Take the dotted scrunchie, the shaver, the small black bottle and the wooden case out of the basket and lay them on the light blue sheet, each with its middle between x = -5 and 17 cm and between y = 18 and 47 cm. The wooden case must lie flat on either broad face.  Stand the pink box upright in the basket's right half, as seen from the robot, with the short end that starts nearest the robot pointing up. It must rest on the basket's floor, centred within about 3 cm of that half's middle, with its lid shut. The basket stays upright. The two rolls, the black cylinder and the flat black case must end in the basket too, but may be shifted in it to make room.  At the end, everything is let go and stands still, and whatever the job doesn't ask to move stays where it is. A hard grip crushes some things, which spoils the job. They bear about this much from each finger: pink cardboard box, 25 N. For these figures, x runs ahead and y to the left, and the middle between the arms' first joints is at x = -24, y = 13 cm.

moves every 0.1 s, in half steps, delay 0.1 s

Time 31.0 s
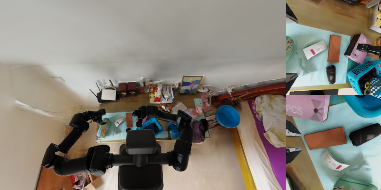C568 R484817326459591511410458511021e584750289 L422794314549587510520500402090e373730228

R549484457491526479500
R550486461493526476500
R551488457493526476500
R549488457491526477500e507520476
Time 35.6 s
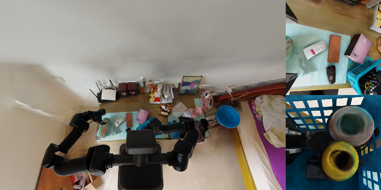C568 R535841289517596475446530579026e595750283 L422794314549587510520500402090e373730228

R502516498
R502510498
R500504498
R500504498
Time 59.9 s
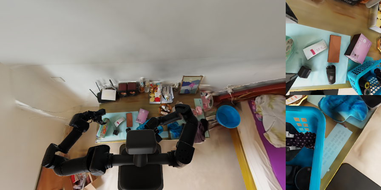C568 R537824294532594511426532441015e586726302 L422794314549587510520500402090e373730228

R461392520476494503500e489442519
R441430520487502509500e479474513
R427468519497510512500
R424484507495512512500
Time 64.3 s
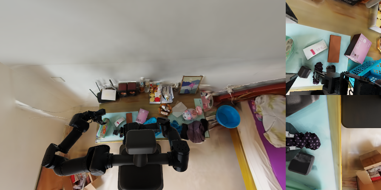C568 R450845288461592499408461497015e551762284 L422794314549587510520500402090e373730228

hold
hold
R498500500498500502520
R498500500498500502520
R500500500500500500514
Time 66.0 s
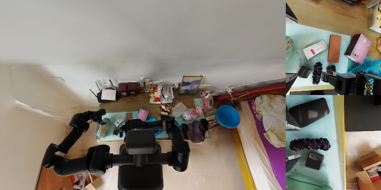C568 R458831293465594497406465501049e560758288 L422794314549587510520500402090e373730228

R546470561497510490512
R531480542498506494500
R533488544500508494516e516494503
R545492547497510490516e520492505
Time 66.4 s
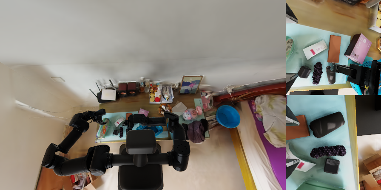C568 R466826303471596497405471507067e565755291 L422794314549587510520500402090e373730228

R552492557495512490511
R537494542500508492500
R537494546500508492515
R545494549497508490515
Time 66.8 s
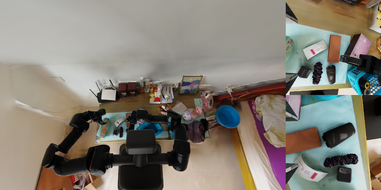C568 R474825310476597496404477514081e569753292 L422794314549587510520500402090e373730228

R556494565497512488511
R537494544500508492500
R541500540500508492511
R553506541495512488511
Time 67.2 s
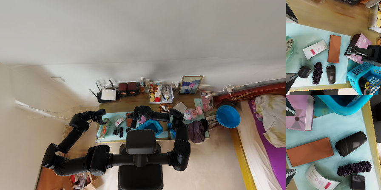C568 R482825319482598495403484519095e571750294 L422794314549587510520500402090e373730228

R561508550495514486508
R538504538500508492500
R532508526500508492500
R533514518498508492500
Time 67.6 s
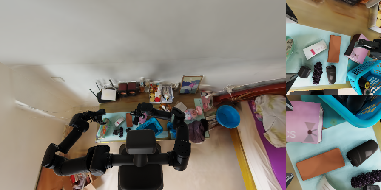C568 R492827325489599494404491526105e573748295 L422794314549587510520500402090e373730228

R533516516498508492500
R529514512498506492500
R523510509498506494500
R519508509500504496500
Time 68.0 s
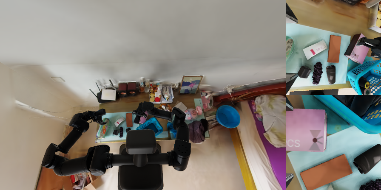C568 R497829327494600492405496531105e573748295 L422794314549587510520500402090e373730228

R517508509500504496500
R516508507498504496500
R514508507498504496500
R514508507
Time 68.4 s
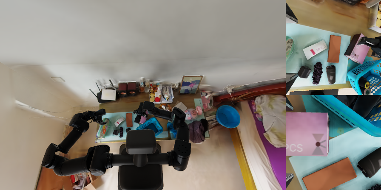C568 R500831329496600492406499533105e574748295 L422794314549587510520500402090e373730228

R510504503500502498500
R506502502
hold
hold
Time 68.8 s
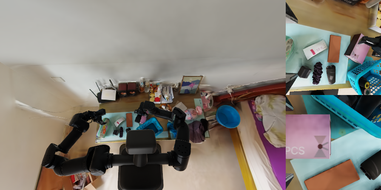C568 R501832329497600492406500534105e574748295 L422794314549587510520500402090e373730228

hold
R508518498
R514534497
R518542495
R514538495
R508526496
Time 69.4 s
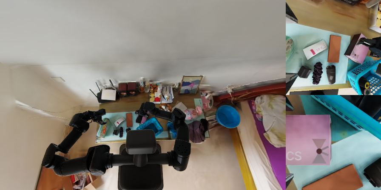C568 R504838329497600492406500534105e574750294 L422794314549587510520500402090e373730228

R504522498
R500520500
R502520498
R500512500
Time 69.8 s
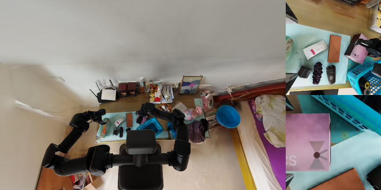C568 R504842328497600492406500534105e573751293 L422794314549587510520500402090e373730228

R500512500
R498514500
R500516498
R500516500
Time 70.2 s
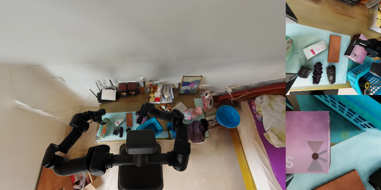C568 R504845328497600492406500534105e571751293 L422794314549587510520500402090e373730228

R500510500
hold
hold
R500500500500500500494
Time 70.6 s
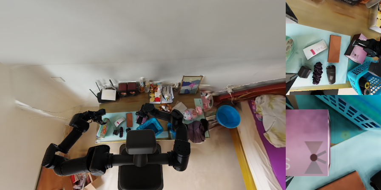C568 R505846328497600492406500534105e570752293 L422794314549587510520500402090e373730228

R500500500500500500494
R500500500500500500488
R500500500500500500488
R500500500500500500488
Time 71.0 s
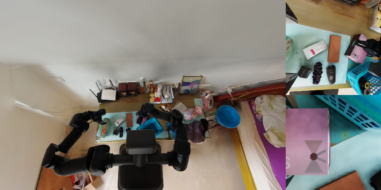C568 R504846328497600492406500534099e570752293 L422794314549587510520500402090e373730228

R500500500500500500494
R500500500500500500494
R500500500500500500494
R500500500500500500504
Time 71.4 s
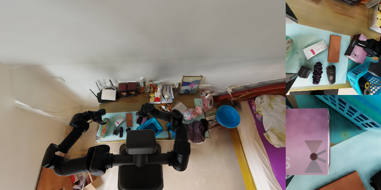C568 R504846328497600492406500534099e570752293 L422794314549587510520500402090e373730228

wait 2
R502496526500508500500
R503494548500514500500
R503492542502510498500
R500492538502510500500
R498494538500510502500
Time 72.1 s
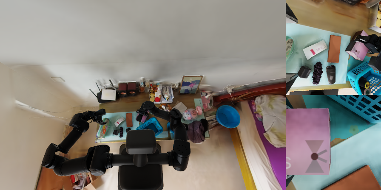C568 R505846334497600491408501540099e567751294 L422794314549587510520500402090e373730228

R500494540500510500500
R498494528500506500500
R495496522502506502500
R497498522502506502500
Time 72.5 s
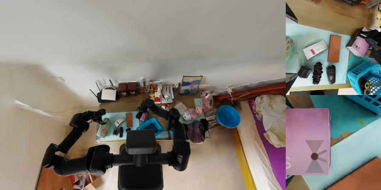C568 R505846340497600491411501545099e563750295 L422794314549587510520500402090e373730228

R499498522
R501498522500506500500
R501498522500506500500
R501498520502506500500
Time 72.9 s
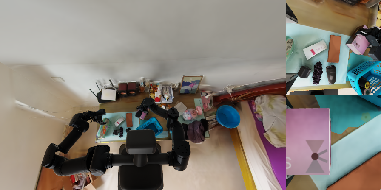C568 R505846343496600491412501548099e561750296 L422794314549587510520500402090e373730228

R501498518
R503498512
R502498508
R502498506500502500514
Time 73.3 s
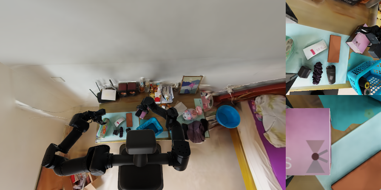C568 R505847345496600492413500550099e559749296 L422794314549587510520500402090e373730228

R502498506500502500508
R500498504500500500507
R498496502
R498498502
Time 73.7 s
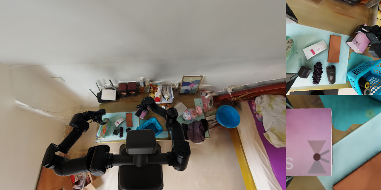C568 R506847345496600492413501550106e559749296 L422794314549587510520500402090e373730228

hold
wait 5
R498498494514500493500
R493498488525500484500
R488502471527498484500
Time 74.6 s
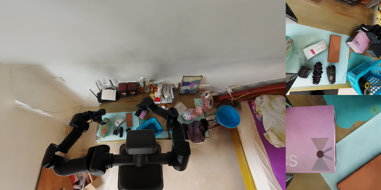C568 R505846347500600500414500551106e560750296 L422794314549587510520500402090e373730228

R488504471527498484500
R492504470527496484500
R490504471527496484500
R490504471527498482500
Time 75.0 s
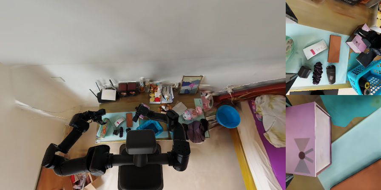C568 R504845344512597522414500550106e563754293 L422794314549587510520500402090e373730228

R488504471527498482500
R484504471525498484500
R488506473523498487500
R491506479515498491500
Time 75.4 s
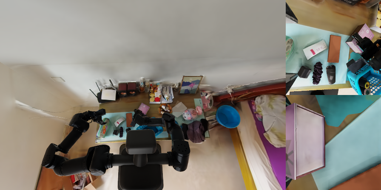C568 R502844341524588541414500550106e559757289 L422794314549587510520500402090e373730228

R497512482511500491500
R497512488515500489500
R495514482515498489500
R495512482511500491500e478524469
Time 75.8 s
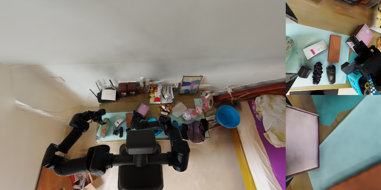C568 R501845339529580552413500550106e554760286 L422794314549587510520500402090e373730228

R497510488e491518479
R499510488
R500504494498500500494
R502502496498500500494
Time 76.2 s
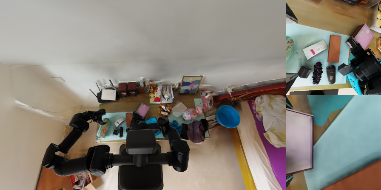C568 R501846337532577555413501550105e551763283 L422794314549587510520500402090e373730228

R502502498498500500487
R500502498500500500487
R500500498500500500487
R500500498500500500494
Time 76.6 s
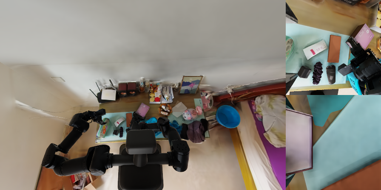C568 R501847337532578554413501550099e551763283 L422794314549587510520500402090e373730228

R500500498500500500494
R500500500500500500494
R500500500500500500504
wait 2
R498472500498496502500
R496442502494494504500
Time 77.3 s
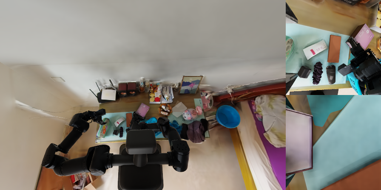C568 R501846336532578554413501550099e553762284 L422794314549587510520500402090e373730228

R495414512489492513500
R493402514483490519500
R497404516477494521500
R499410516475500522500
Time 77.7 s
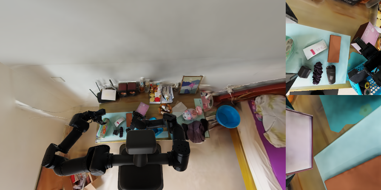C568 R499831335521587545410499544099e565756290 L422794314549587510520500402090e373730228

R501414514475504524500
R502416508473504524500
R506422504473506524500
R510426501475508524500
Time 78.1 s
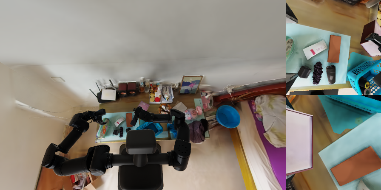C568 R500816334507597524412495547099e576748294 L422794314549587510520500402090e373730228

R514434495475510522500
R515438491475512522500
R517442487475514522500
R519446483475514522500
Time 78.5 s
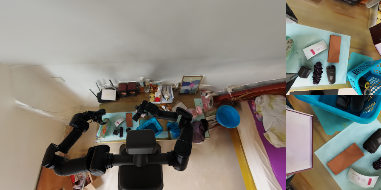C568 R502803331492600504417491554099e584745293 L422794314549587510520500402090e373730228

R519448481473514522500
R521450481473514522500
R525454478475514522500
R526458474473514522500e547486477
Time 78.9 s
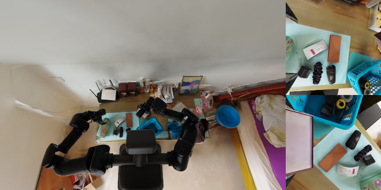C568 R506793326476596486424491564099e593744290 L422794314549587510520500402090e373730228

R532464468473514522500e550486471
R538468468475514520500
R543478457475514520500
R547486449475514522500
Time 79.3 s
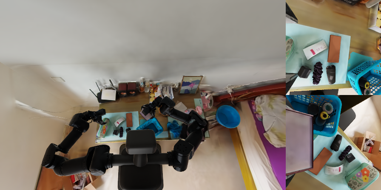C568 R512786319460587470432493573099e602742283 L422794314549587510520500402090e373730228

R532496468485508513500
R534506468487506509500
R537506454483508515500
R545510453483510513500
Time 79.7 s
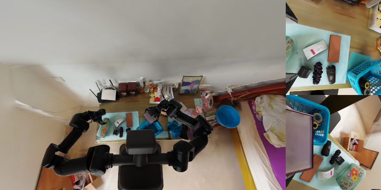C568 R519785310448577462437495577099e611741274 L422794314549587510520500402090e373730228

R530508470490506507500
R523506477492504506500
R520502475491504509500
R523506477492504506500
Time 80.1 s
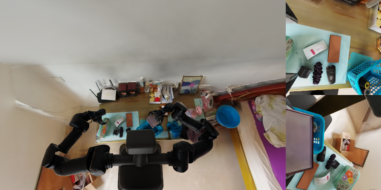C568 R525786304442570459440498580099e618738266 L422794314549587510520500402090e373730228

R519504481494504504500
R515502485494504504500
R511502487494502504500
R509502489496502504500
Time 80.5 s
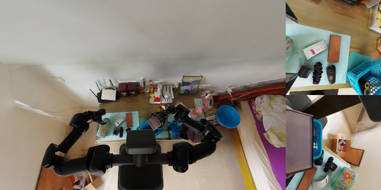C568 R528787300439566457442499581099e621736262 L422794314549587510520500402090e373730228

R509502491496502504500
R511502491496502504500
R510502493
R506500498
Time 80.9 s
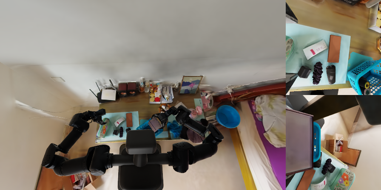C568 R530788297437563456443500582099e622735260 L422794314549587510520500402090e373730228

hold
hold
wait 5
R502530502
R502558502
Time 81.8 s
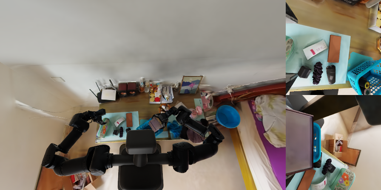C568 R531788297436563456443499582099e622735259 L422794314549587510520500402090e373730228

R502576498
R500576498
R500554498
R500554498
